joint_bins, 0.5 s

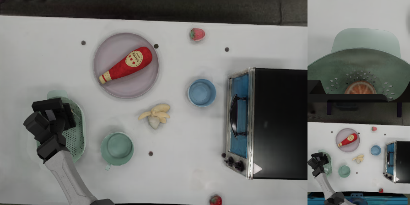R joints 40 149 127 -38 16 25, 471 350 28, 56 10 -82, 18 -98 0, 48. Camera 516 27 1046, 2 -2 -100, 2 -100 2

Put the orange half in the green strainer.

128 128 128 128 128 128 11
